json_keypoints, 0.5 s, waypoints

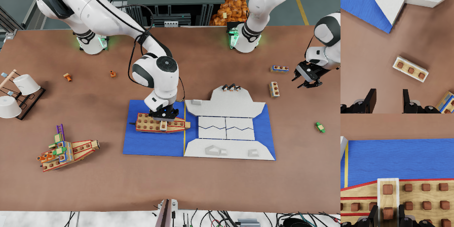R 583 -16 147, 25 -7 -97, -6 -100 5, 31. L 391 675 174, 0 1 -100, -91 -42 0, 41. Camera 826 30 936, -33 -2 -94, 0 100 -2
{"right": {"points": [552.8, -7.7, 262.7, 584.5, 9.8, 145.4, 581.5, -41.4, 148.2]}, "left": {"points": [391.3, 674.6, 294.5, 363.5, 662.4, 174.5, 418.7, 688.1, 174.5]}}

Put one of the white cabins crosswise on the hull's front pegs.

{"right": {"points": [551.7, -9.8, 248.1, 582.0, -8.8, 131.6, 580.8, -28.7, 132.8]}, "left": {"points": [390.8, 674.6, 294.8, 363.1, 661.8, 174.8, 418.5, 688.1, 174.8]}}
